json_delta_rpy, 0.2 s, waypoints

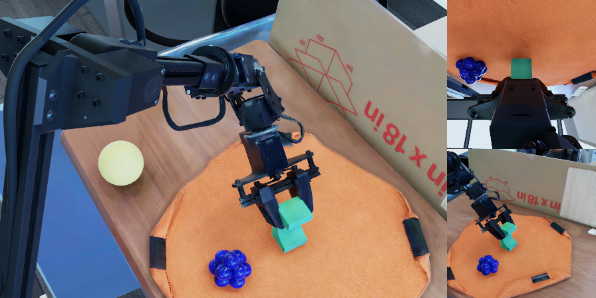R 309 37 49, -5 -70 -71, 100 -7 -1, 30. Camera 71 -219 580, 33 54 -78, 86 -52 0

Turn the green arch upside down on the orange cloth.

{"arm": {"position": {"x": 0.7, "y": -0.8, "z": -3.0}, "rotation": {"roll": -0.6, "pitch": -0.7, "yaw": 0.0}, "grip": 0.39}}
